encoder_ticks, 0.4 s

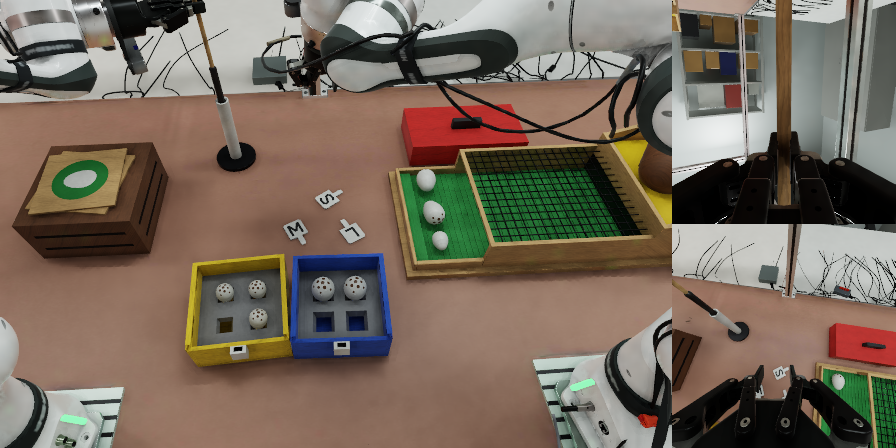R joints 33 24 17 -86 -27 125 51, 563 -14 329, 40 4 -92, 14 -99 1, 46. L joints 18 19 -29 -104 -97 126 -56, 712 232 431, 40 -91 -8, 92 40 -1, 11. Camera -195 7 869, 60 -4 -80, -7 -100 0
2420,2320,2237,1068,1736,3465,2630,46,2254,2269,1719,861,945,3476,1414,11

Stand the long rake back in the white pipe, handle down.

2320,2205,2262,843,1830,3577,2353,63,2249,2285,1722,847,934,3479,1450,0
